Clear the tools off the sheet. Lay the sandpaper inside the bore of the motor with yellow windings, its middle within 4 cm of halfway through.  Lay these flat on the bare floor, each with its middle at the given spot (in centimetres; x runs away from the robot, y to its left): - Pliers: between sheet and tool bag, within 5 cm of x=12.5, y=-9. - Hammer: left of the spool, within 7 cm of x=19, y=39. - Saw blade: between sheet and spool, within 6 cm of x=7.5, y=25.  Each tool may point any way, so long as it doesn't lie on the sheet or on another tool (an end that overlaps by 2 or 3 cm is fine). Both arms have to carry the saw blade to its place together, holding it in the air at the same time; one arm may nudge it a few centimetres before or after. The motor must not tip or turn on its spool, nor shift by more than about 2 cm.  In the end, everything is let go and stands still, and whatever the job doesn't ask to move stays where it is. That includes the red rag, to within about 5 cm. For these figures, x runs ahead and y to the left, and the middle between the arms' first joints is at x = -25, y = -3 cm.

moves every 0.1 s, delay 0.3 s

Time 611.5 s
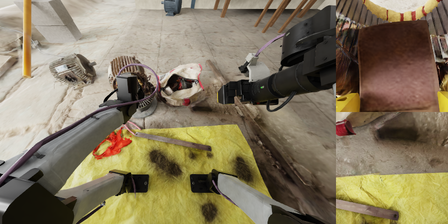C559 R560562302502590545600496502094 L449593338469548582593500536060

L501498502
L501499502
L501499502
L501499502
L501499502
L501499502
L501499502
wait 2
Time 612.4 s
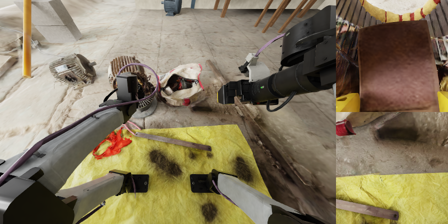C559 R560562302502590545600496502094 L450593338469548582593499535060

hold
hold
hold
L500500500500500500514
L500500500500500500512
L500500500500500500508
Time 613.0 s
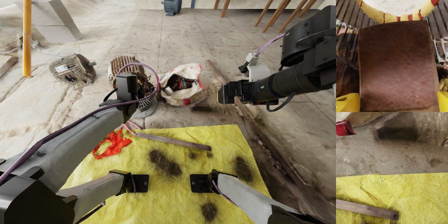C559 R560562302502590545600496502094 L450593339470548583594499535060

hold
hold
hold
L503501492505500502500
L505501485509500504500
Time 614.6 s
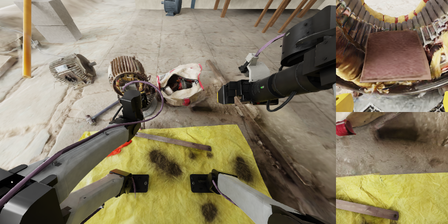C559 R560562302502590545600496502094 L452596333468529590594500534071

L501501496
L501505495
L501507495
L501508494
L501509494
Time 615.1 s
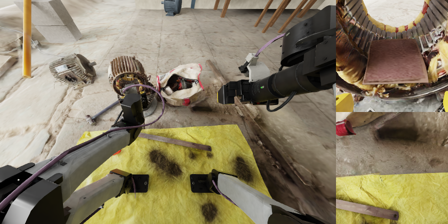C559 R560562302502590545600496502094 L452594333467522592594499534071

L501509494
L501509494
L501509494
L501509494
L501509494
L501508495
L501504497
hold
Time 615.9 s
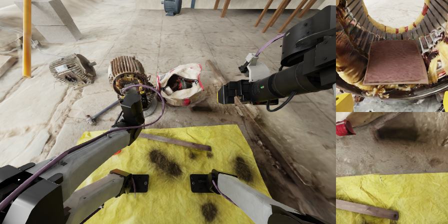C559 R560562302502590545600496502094 L452595332467522592594499534071

hold
hold
L499500502500500500460
L498500505500500500460
L497500508500500500460
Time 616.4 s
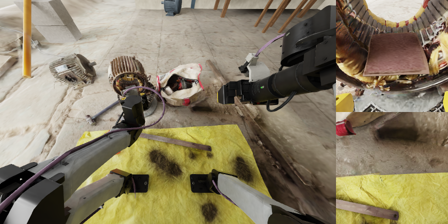C559 R560562302502590545600496502094 L453596331466523591594500534071

L497500511500500500473
L498498510501501500483
L497494512
L497491513
L498491512
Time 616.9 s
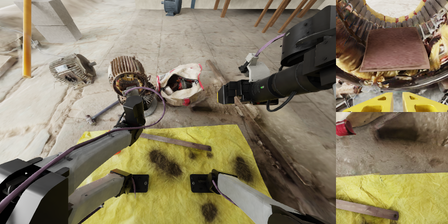C559 R560562302502590545600496502094 L453598332466524591594502535004

L499491510
L499491507
L499492507
L499492507
L499492506
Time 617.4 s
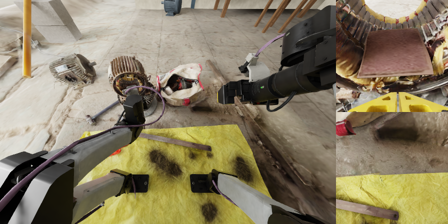C559 R560562302502590545600496502094 L452599334466524591594502534001

L499493506
L499493506
L499493506
L499493506
L498493506
L499494505
L499496504
L500498502
L500498502
L500498502
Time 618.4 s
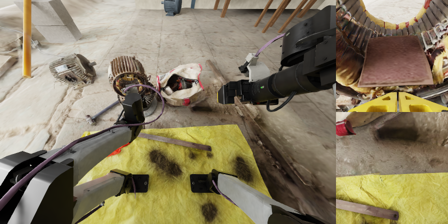C559 R560562302502590545600496502094 L452597335466522591594501534001

L500498502
L500498502
L500498502
L500498502
L500498502
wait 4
L498500502
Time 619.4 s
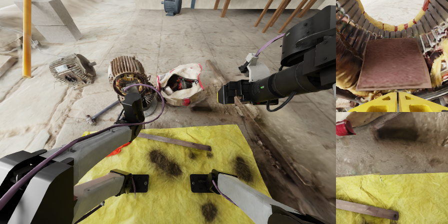C559 R560562302502590545600496502094 L452597336467522592594500534001

L496499505
L496499505
L497499506
L499499507
L499499507
L499499507
L498499507
L498499507
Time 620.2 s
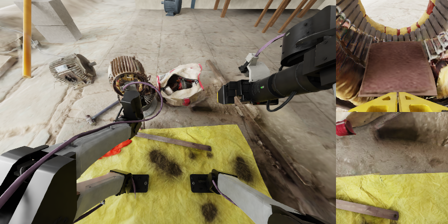C559 R560562302502590545600496502094 L450596338466522592594500534001

L498500507
L498500507
L499500506
L499500507
L499502507
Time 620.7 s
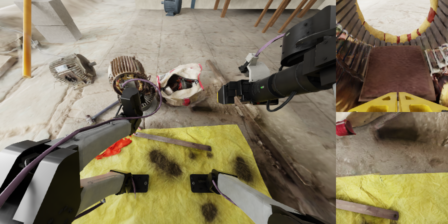C559 R560562302502590545600496502094 L449595341466521592594500534001

L498503506
L498504506497500500500
L498504506
L498504506497500500500
L499506503497500500500
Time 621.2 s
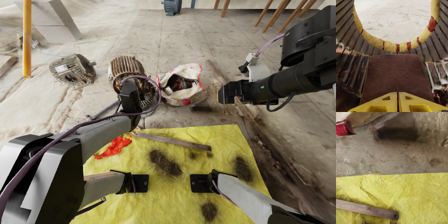C559 R560562302502590545600496502094 L448593345467520592594499534001

L500507500497500500500
L502507496497500500500
L503506493497500500500
L503506493497500500500
L503505491497500500500
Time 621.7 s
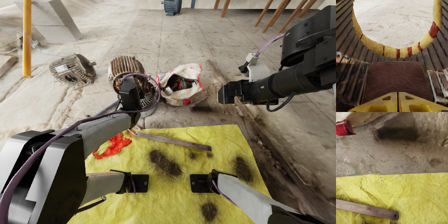C559 R560562302502590545600496502094 L448593347466520592594499535001

L504504488
L503503488
L504503486
L505503485
L504505486
L504505485
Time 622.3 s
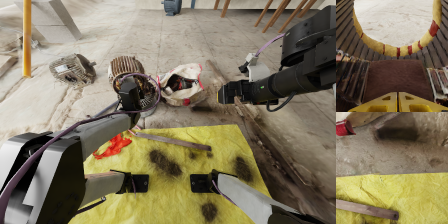C559 R560562302502590545600496502094 L448592346466521592594499535001

L504505484
L504506485
L504505485
L503505485
L503506486
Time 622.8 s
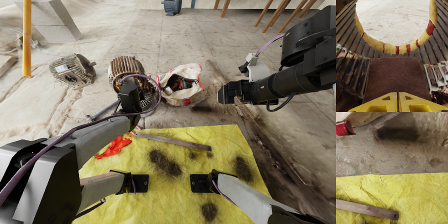C559 R560562302502590545600496502094 L449592343467521592594500534001

L502506488
L502506490
L501507491
L501507491
L502507491
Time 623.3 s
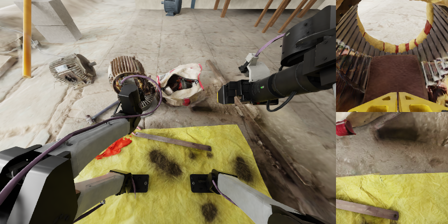C559 R560562302502590545600496502094 L450591341467521592594500534001

L502507491
L501507491
L501506491
L501506491
L501506491
L501506491
L501506492
L501506492
L501505493
L502505494
L502504494
L502504495
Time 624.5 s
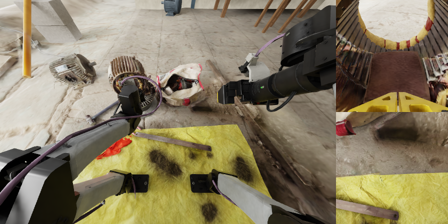C559 R560562302502590545600496502094 L450591341466521592594500534001

L501504495
L501504495
L501504495
L501504495
L501503496
L500502497
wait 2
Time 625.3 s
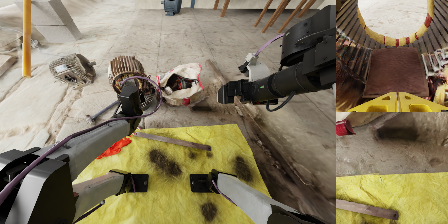C559 R560562302502590545600496502094 L450592340466522591594500535001

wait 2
L504499489500500500540
L507498478500500500540
L505502460495499495530
L499507449490497490509
L481520455481494482505
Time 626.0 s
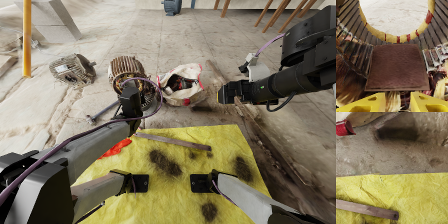C559 R560562302502590545600496502094 L451593337466523591594500534030

L469536465472493477500
L461551475465493473500
L463553478463495469500
L469550478464497466500
L474549478465499464500
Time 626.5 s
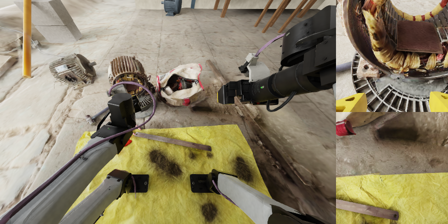C559 R560562302502590545600496502094 L446593321467539586591488541049

L479547479466500463500
L483543481467500463500
L488539487468499463500
L491537492469500463500
L496535498471499464500
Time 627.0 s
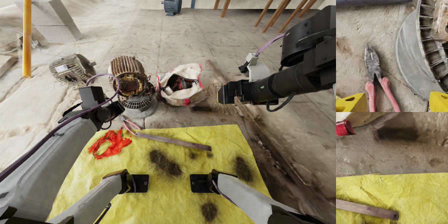C559 R560562302502590545600496502094 L427609313480580556576476561049

L500533502472499465500
L507528505475499469500
L510522506478498473500
L512515502482498478500
L512510499485498482500
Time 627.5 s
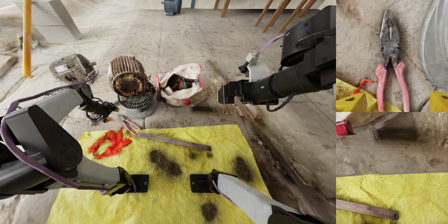C559 R560562302502590545600496502094 L420623315514596523560473575049

L511506494489498486500
L509504492492498490500
L508503491494498492500
L506503493495498493500
L505503494496499494500
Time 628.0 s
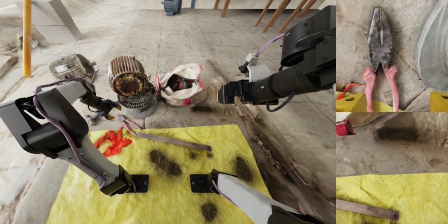C559 R560562302502590545600496502094 L421627320531595509555474579049

L505503494496499494500
L504503495496499494500
L504503494496499494500
L504503495496499494500
L504503495496499495500
L504503495496499495500
L504503495496499495500
L504503495496499495500
L503503495496499495500
L503503496497499495500
L502503497498499496500
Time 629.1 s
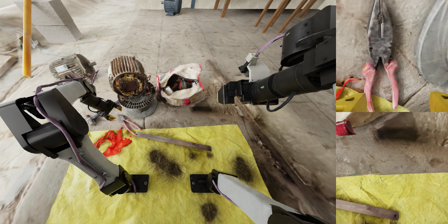C559 R560562302502590545600496502094 L422627319533594508554474580049

L501502498498499497500
L500502498498499498500
L500502498
L500502498
L500502498
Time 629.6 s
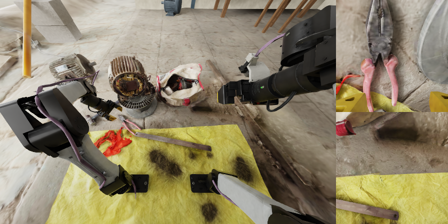C559 R560562302502590545600496502094 L423627318535593506553474581049

L500502498
L500502498
L500502498
L500502498
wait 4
L497513502500500499512
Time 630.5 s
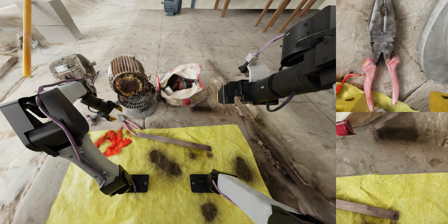C559 R560562302502590545600496502094 L423628318536593505552475581049

L495524504500500499512
L495524504501500500507
L495525505
L496522505
L497522505
L498523503
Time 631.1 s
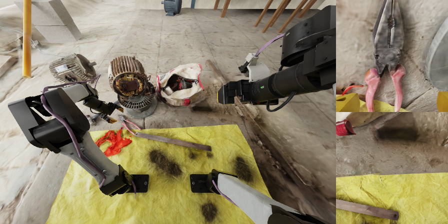C559 R560562302502590545600496502094 L422633318538593504551476582061

L499520501
L499517501
L499513501
L499512501
L500513500
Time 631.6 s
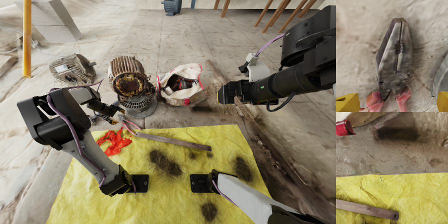C559 R560562302502590545600496502094 L421640319537593505551475582061

L500514499
L501514498
L501511499
L500508499
L500506499
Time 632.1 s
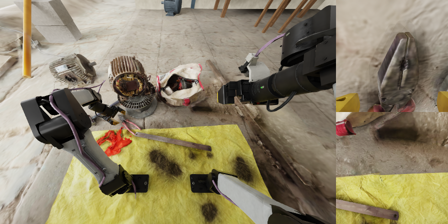C559 R560562302502590545600496502094 L421643319537593506551475582061

L501505499
L501505498
L501505498
L501505498
L501505498
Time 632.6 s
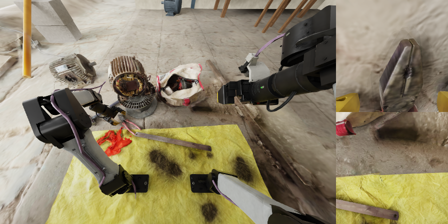C559 R560562302502590545600496502094 L421644319537593506551475582061

L501505498
L501505498
L501505498
L501505498
L501505498
L501505498
L501505498499502501460
L501505498499502501460
L501503499499502501460
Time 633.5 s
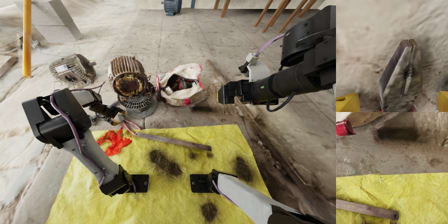C559 R560562302502590545600496502094 L421644319537593507550474582061

L499503498499502502473
L499503498499501502473
L499503498499501502473
L491500497
L482497496
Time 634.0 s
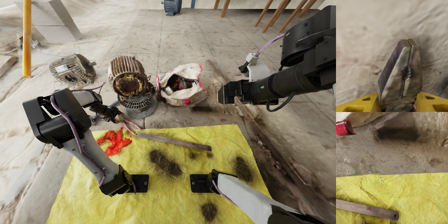C559 R560562302502590545600496502094 L421645319538592507551473582027

L479486494
L477475492
L486462489499500503490
L498451488500501503490
L517451483501500502490
L531451478501497501490
L540458475501495500490
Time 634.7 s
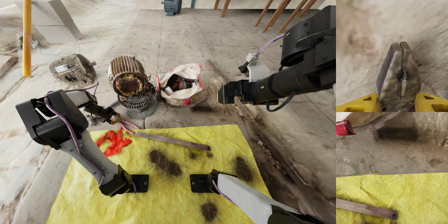C559 R560562302502590545600496502094 L416643317538592505550475583026

L545467477500494499490
L548473479500493498490
L548475480501491498490
L535477488502492498490
L536478492502492497490
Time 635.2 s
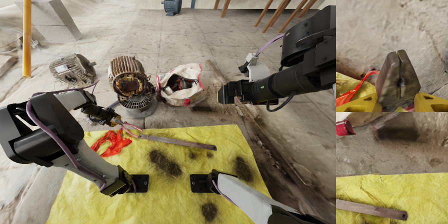C559 R560562302502590545600496502094 L425633308534594506549477584025

L537480495503491497490
L545480493503490498490
L536479496504492498490
L536480503505491498490
L538484507505490498490
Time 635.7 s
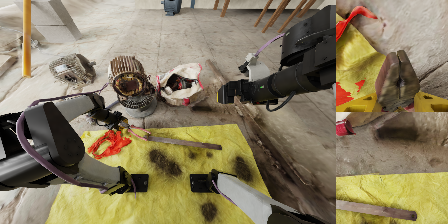C559 R560562302502590545600496502094 L439631300533594506543479588025

L545486506505489498490
L536485506504492497490
L533486511505490498490
L534488516505489498490
L543489516505489498490
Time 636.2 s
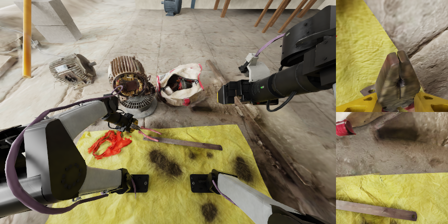C559 R560562302502590545600496502094 L455630298533594507539479590025

L535487514506491498490
L532487518506490498490
L533488522506489499490
L540489527507489499490
L534489524507491498490
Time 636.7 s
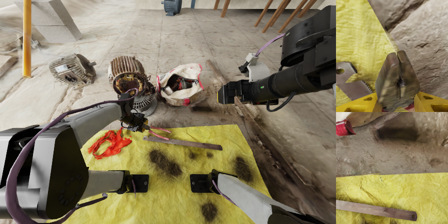C559 R560562302502590545600496502094 L469631299532594508532481593025

L533490527506490497490
L535488531507490497490
L543489536508489498490
L536487533509492498490
L536487532509491497490
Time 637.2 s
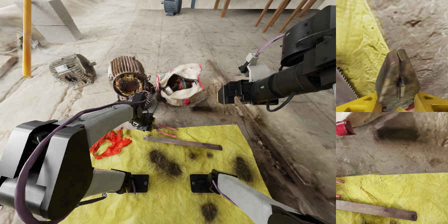C559 R560562302502590545600496502094 L480633301530595509525483595025

L537488532508490497490
L544489535508489498490
L538487531509492497490
L534488532509492496490
L529488534508492496490
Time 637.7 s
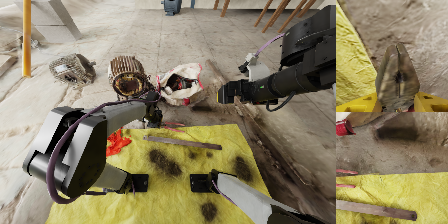C559 R560562302502590545600496502094 L493635307527596511519483597025

L531489537508493497490
L529488535509494497490
L525487532510495497490
L519487531509496497490
L517487531509497497490
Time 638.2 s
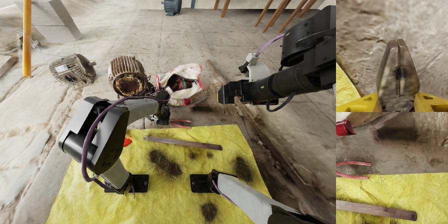C559 R560562302502590545600496502094 L503638313526596512514484598025

L517487530509497497490
L515486528510497497490
L516485526509498496490
L517483526509498495490
L518484527509498495490
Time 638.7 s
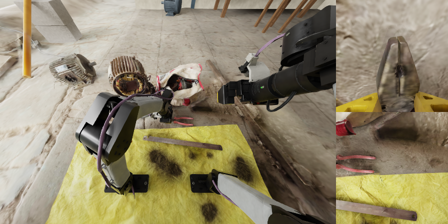C559 R560562302502590545600496502094 L506641318525596513512484598025

L516483524509498496490
L515482522509498496490
L514481520509499496490
L514481520509499496490
L514481520509499496490
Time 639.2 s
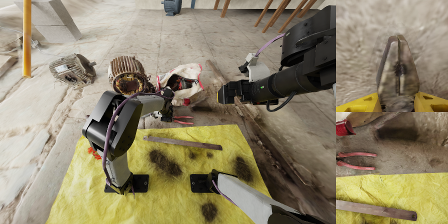C559 R560562302502590545600496502094 L507642320525596513511484598025

L514481520509499496490
L514481520509499496490
L514481519509499496490
L513482517508499495490
L509486511506499496490
L506489506503500497490
L505490505503500498490
L505490505503500498490
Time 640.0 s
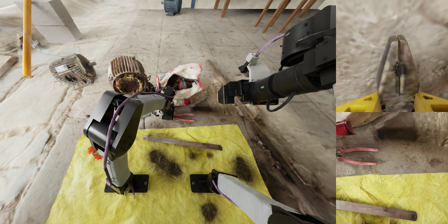C559 R560562302502590545600496502094 L509640324526595518510479597025

L505490504503500497490
L506490505503500497490
L506490504503500497490
L506490504503500497490
L506490504503500497490
L506490504503500497490
L505490504503500497490
L505490504503501498490
L504491503502501498490
L504491503
L504491503
L504491503
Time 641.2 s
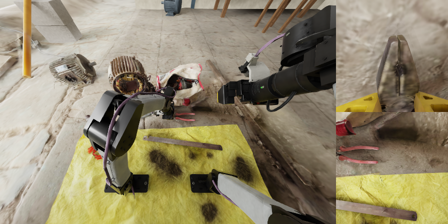C559 R560562302502590545600496502094 L510640324526595520509477597025

L504494502
L504497502
L504498502
L503501502
L503504501
L502505500
L501509499
L501512498
L500513496
L499516495
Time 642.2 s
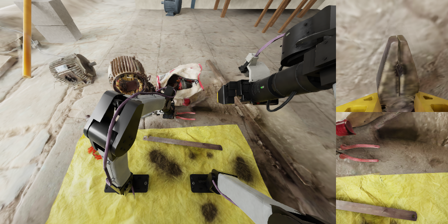C559 R560562302502590545600496502094 L510640326527594522509475596025

L499517494
L499516495
L499516495
L499516495
L499517495
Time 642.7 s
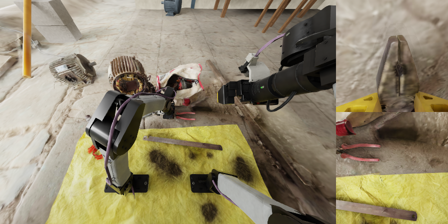C559 R560562302502590545600496502094 L511642326528593523509474596025

L499519495
L498521494
L498523494
L497524493
L496525493497500502490
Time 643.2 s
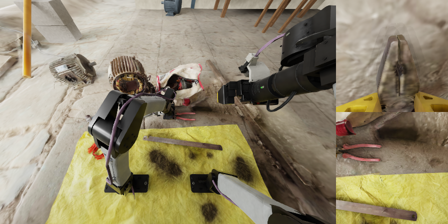C559 R560562302502590545600496502094 L511643327529593523509473596025

L500500500500500500490
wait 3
R500510496499494499460 L500501500500500500522
R500519491498487497460 L500501500500500500522
R500537483496475495476 L500493499500500500519
R500546479497465493500 L497488495
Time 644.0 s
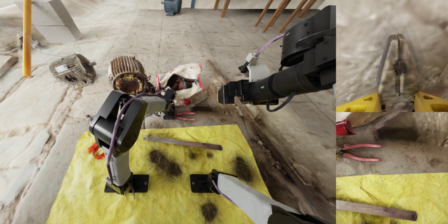C559 R560562302502590544600496502085 L512644327529593523508473596026

R499551477498458492500 L492475479497500503500
R498552478499453492500 L489463466497500503500
R497551480499451492500 L478464445493500506500
R497552480499450492500 L466477428489500510500
R497553479499450492500 L449500420480499517500
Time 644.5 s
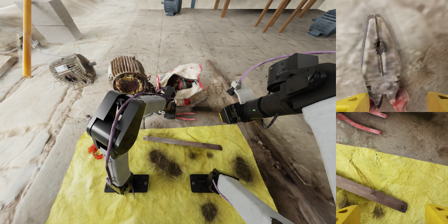C559 R562580292495594534594493532053 L513638328532591527508469595045

R498553477499450492500 L437514418474499523500
R499551477499451493500 L432520422471499527500
R500550478499453493500 L429521422470500528500
R502543481499459493500 L432517429473501526500
R503539482499464493500 L437513435476502524500
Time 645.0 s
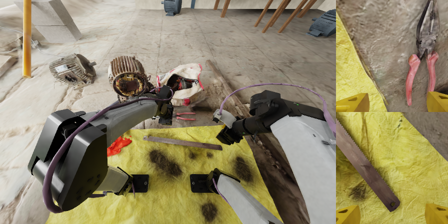C559 R562604282487597522562491578053 L505625308527594519510478597045

R504529487499473494500 L449510446480502520500
R503522489498479496500 L457508455483502516500
R502513492498487497500 L467507466486502513500
R501508493497492499500 L473506473489502511500
R499505492497495500500 L478505477491502509500
